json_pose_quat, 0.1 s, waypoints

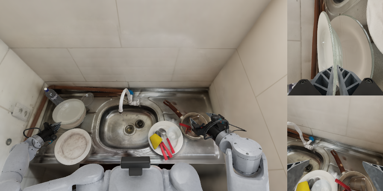R 256 -292 411, 77 24 -59, 30 -96 0, 82. L 343 510 102, 80 -35 -48, -50 5 -87, 5. Camera 8 -23 1082, 48 -2 -88, -2 -100 1
{"right": {"position": [0.256, -0.292, 0.411], "rotation": [0.068, -0.881, -0.133, -0.449], "gripper": 0.082}, "left": {"position": [0.343, 0.510, 0.102], "rotation": [0.246, -0.523, 0.683, -0.446], "gripper": 0.005}}

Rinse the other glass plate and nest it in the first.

{"left": {"position": [0.343, 0.510, 0.096], "rotation": [0.246, -0.524, 0.683, -0.446], "gripper": 0.000}}
